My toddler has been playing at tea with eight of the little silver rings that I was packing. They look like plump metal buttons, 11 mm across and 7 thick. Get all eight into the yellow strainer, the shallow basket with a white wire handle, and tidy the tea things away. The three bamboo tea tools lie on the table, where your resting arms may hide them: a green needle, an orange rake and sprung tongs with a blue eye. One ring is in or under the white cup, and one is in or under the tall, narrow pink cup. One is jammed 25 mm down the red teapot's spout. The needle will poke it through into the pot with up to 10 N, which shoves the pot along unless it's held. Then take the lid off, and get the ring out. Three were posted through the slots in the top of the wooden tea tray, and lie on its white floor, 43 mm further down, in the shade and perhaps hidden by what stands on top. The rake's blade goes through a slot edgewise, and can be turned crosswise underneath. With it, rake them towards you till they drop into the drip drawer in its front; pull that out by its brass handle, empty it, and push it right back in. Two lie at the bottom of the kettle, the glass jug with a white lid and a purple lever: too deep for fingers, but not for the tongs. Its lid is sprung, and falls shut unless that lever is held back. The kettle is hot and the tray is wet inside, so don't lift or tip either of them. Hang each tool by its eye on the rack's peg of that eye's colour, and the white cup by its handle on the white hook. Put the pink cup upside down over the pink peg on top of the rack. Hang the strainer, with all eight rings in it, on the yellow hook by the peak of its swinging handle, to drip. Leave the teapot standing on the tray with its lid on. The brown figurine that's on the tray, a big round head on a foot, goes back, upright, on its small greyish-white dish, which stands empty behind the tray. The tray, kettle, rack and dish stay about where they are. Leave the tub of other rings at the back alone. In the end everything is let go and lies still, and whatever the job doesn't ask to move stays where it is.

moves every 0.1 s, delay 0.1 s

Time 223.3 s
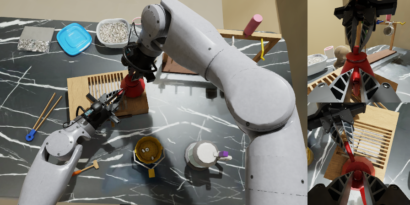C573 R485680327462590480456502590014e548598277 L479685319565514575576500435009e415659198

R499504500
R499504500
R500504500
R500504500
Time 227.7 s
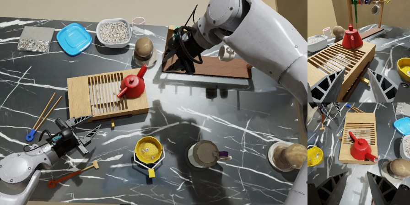C573 R514663330445583491485501599031e578588268 L456689292566541562567505426040e396637180

R536490505500512506500 L482506472493506509500
R537489504500513506500 L481507473493505510500e484470494
R536488504500513506500 L481507473493505509500e486471495
R537488504501512506500 L481507472492506509500
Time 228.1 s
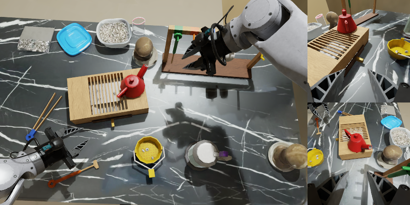C573 R528659331437578500502501600031e590588259 L447692282564556553560506421040e391627177

R536488504501512506500 L481507472492506509500
R536488504501513506500 L482506473493505509500
R536489504501513506500 L482507473493505509500
R537489504502512506500 L481506473493505509500
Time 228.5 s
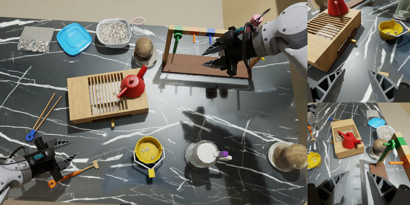C573 R542654331432572512519501598031e599589250 L438695271559569542554505416040e388618175

R536489504502512506500 L481506473493505509500
R536488504502512506500 L482506473493505509500
R536488504502512506500 L482506473493505509500e496478498
R536489504503513506500 L482506473493505509500e496479499
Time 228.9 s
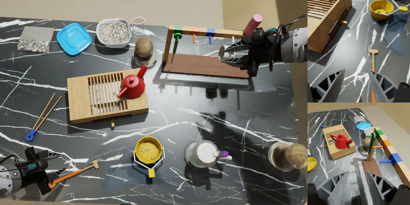C573 R556650332429566526534501594031e605590241 L430698261551580531547504412040e387611172

R537489504503513505500 L483507474493505508500
R535489503502512505500 L486506478494505507500
R531490504502510505500 L488505482495504506500
R524493503502508503500 L493503487497503504500
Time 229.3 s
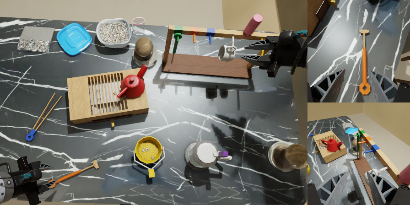C573 R568646333430560538548501588031e609591233 L423700252544587522541502409040e387605171

R512497501501504501500 L497506491498502503500
R503499500 L499509493498502502500
L501512496
L502512499
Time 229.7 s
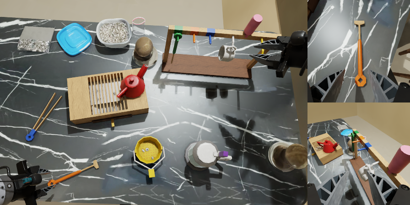C573 R574644333431558544554501584031e611592230 L420703248539590517538501408040e386603172

L503510500
L503508501e494498509
L503506501e494498508
L503505499
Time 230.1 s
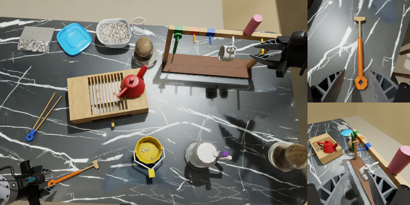C573 R574644333431558544554501584031e611592230 L421707248539590517538501408040e384604175

L502505499
L502505500
L502505501
L502504501
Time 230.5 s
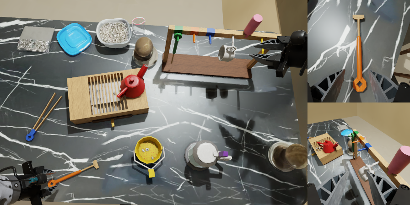C573 R574644333431557544554501584031e611592230 L421709248539590517538500408040e384604176

L501502500
hold
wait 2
L503502499
L505503498499499501500
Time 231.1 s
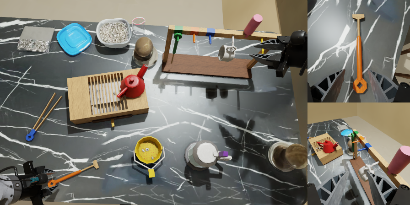C573 R574644333431557544554501584031e611592230 L421710248539590517538501408040e383604177

L506503498
L508503501
L507504502
L506503503
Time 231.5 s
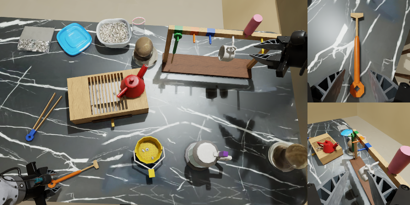C573 R574644333431557544554501584031e611592230 L423712247538591516539500408040e383605178

L505504503
L505505503500499500500
L504504502
L503503501
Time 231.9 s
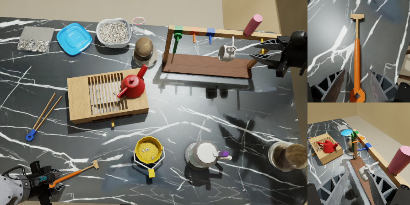C573 R574644333431558544554501584031e611592230 L425713248538591517540500408040e382606180

L501503501
L500502500
L500502500
L500502500
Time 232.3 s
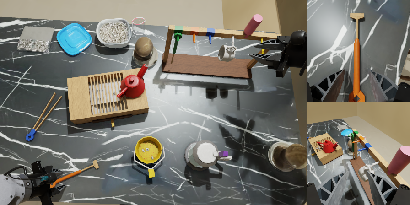C573 R574644333431557544554501584031e611592230 L426714248538591517540500408040e382607180

L501503500
L500500500
L500500500
hold
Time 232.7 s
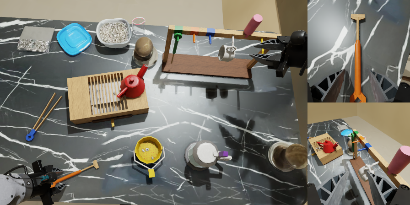C573 R574644333431557544554501584031e611592230 L426714249538591517540500408040e382607181

hold
L500500499500500500460
L500500499500500500460
L501500499500500500475
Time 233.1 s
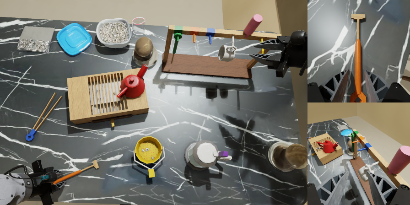C573 R574644333431557544554501584031e611592230 L426714249538591517540500408018e382607181

L501500500500500500491
L501500500500500500491
L501500500500500500491
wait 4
L500476499
L501452499
L502452508506505501491
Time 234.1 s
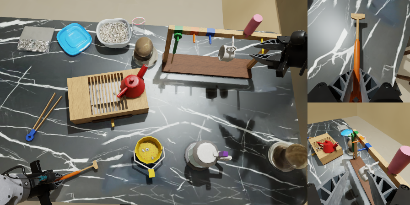C573 R574644333431557544554501584031e611592230 L426708249538591516540500408010e383605178

L503462514510509503491
L504476516512512504491e501488497
L505484517513514504491e498490502
L506489516513514504491
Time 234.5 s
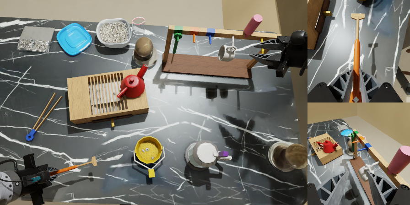C573 R574644333431557544554501584031e611592230 L427695254538589524526515405010e385600173

L506490518513514504491
L506490517513514504491
L507490518513514504491
L507490518513514504491
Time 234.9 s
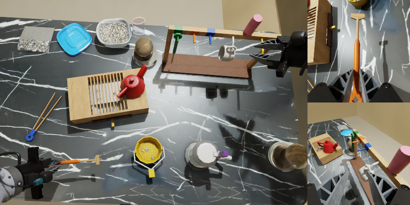C573 R574644333431557544554501584031e611592230 L429691261538586533508532406010e385599174

L507490518513514504491
L506490518513514504491
L507490518513514504491e494496510
L505490519513514504491e493496511
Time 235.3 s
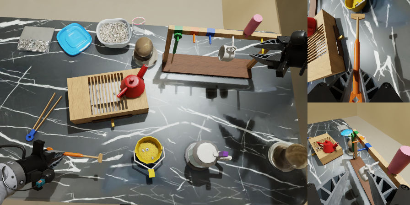C573 R574644333431557544554501584031e611592230 L433687269542580542485552416010e383599176

L505492517512514504491
L504491518513514504491
L505491518513514504491
L504491518513513504491
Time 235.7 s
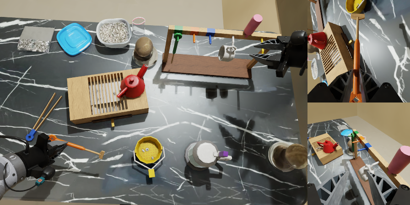C573 R574644333431557544554501584031e611592230 L435683275546575548468564431010e381599179

L505491518513513504491
L505491518512514504491
L505491518512514504491
L504491519513513504491
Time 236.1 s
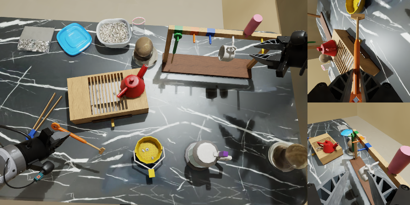C573 R574644333431557544554501584031e611592230 L438679283554567552450574455010e379600184

L505492518513513504491
L505492517513514505491
L505491517513514505491e493496521
L504491518513514504491e493496522
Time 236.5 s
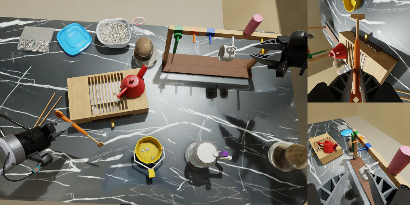C573 R574644333431557544554501584031e611592230 L441675291561559553440578482010e377601191

L504493518512514504491
L504492518512513505491
L505491518513513505491
L505491519513513504491
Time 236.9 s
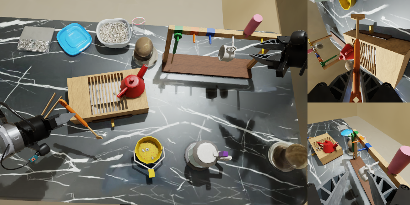C573 R574644333431557544554501584031e611592230 L443672297567554551435576506010e375600198

L504492519513514504491
L504492519513514505491
L504492519513513505491
L505490519513513504491
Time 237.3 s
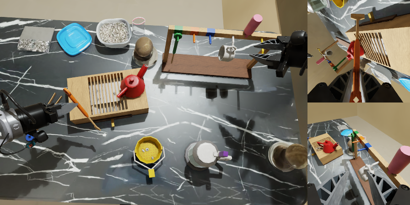C573 R574644333431557544554501584031e611592230 L445668303575548546435568534010e374599208

L504491520513513505491
L504491520513514505491
L505490520513514504491
L504490520513513505491
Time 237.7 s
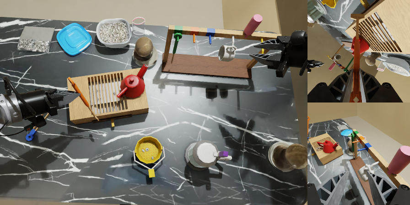C573 R574644333431557544554501584031e611592230 L448664311582543538443554562010e375597221

L504491520513513505491
L505490520514513504491
L505491520514513505491
L505492519513514505491
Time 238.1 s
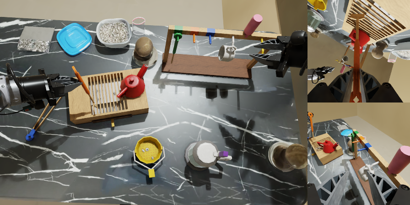C573 R574644333431557544554501584031e611592230 L451660318586541530455536581010e378596232

L505491520513514504491
L505492520513513504491
L505492520513513505491e512503526
L505493518512512504491
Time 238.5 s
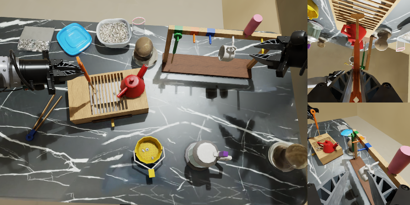C573 R574644333431557544554501584031e611592230 L453657325589541520472517594010e382595243

L505494517511510503491
L503501511507507503491
L502503508504504501491
L500508504
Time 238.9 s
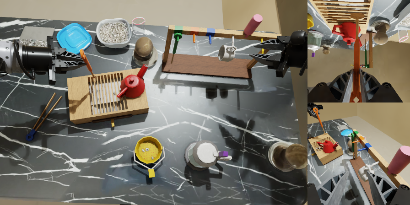C573 R574644333431557544554501584031e611592230 L454655330590542513484503599010e386596251

L500509503
L500508501
L501507501
L500508501500500501491
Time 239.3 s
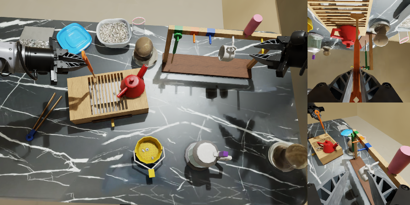C573 R574644333431557544554501584031e611592230 L455658331590542513485502599010e388597253

L500508502
L500506502
L500504501
hold
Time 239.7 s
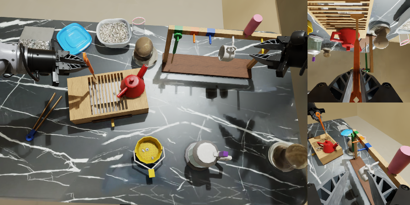C573 R574644333431557544554501584031e611592230 L455661331590542512486502599010e389598254

hold
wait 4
L499502500501500500491
L499505499501499500491
L498505499
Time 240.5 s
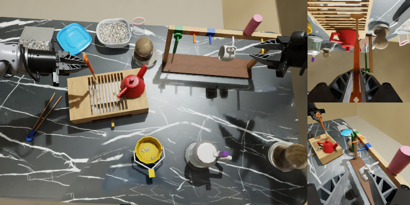C573 R574644333431557544554501584031e611592230 L454662331590542513485501599010e389598254

L498506497501499500491
L498507497
L498507496
L499506497500499500491
